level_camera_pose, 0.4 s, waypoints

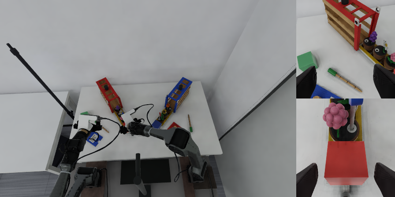R -146 958 432, -30 84 45, 84 1 55, 70. L -330 805 395, 1 57 82, 100 6 -5, 70. Camera 1032, -2 83 56, 100 2 0
R464739358470584545584501555070 L417701349501557582600506495070

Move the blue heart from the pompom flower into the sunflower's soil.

R466711363455576547572500569070
